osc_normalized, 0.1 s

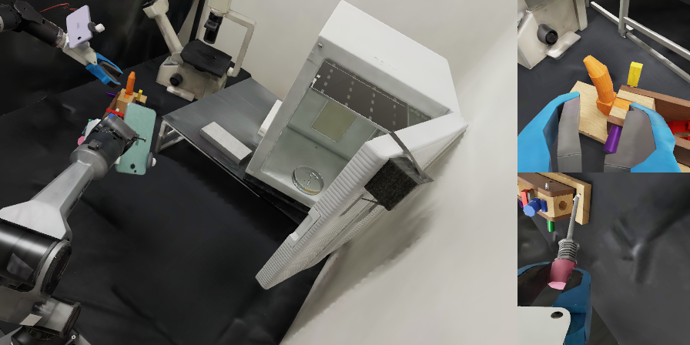R 302 -11 192, 37 52 -77, -60 -50 -62, 26. L 622 205 130, 69 -53 -50, -62 -78 -3, 44. Camera -174 -509 867, 74 13 -66, 47 -80 37

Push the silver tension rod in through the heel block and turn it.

[-0.003, -0.001, -0.024, -0.084, -0.058, 0.052, 0.89, 0.000, 0.000, 0.000, 0.000, 0.000, 0.000, 0.40]
